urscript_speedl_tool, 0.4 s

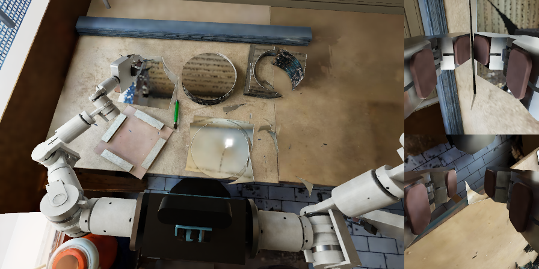R 578 964 -31, -41 88 24, -74 -48 48, 51. L -359 1038 801, 21 53 82, -16 85 -51, 16. Camera 1088, 1 95 31, 100 -1 0

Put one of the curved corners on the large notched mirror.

speedl(in_tool([0.000, 0.000, 0.000, 0.00, 0.00, 0.00]), a=5) # right
rq_move(127) # right
speedl(in_tool([-0.003, 0.029, 0.012, -0.02, 0.00, 0.01]), a=5) # left
rq_move(216) # left
